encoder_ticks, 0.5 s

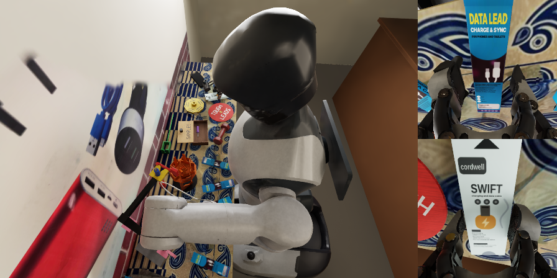R joints -96 -7 68 -47 -30 -50 21, 205 -722 21, 16 5 -98, 33 -94 0, 61. L joints 160 84 -108 -123 98 -21 -10, 152 179 13, -15 2 -99, 19 98 -1, 59. Camera 168 380 1055, 5 -57 -82, -100 -9 0
952,1969,2817,1513,1705,1478,2292,61,3865,3001,814,645,3164,1812,1940,59

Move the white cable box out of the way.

988,1942,2820,1532,1675,1468,2301,19,3858,3025,825,645,3147,1834,1936,60
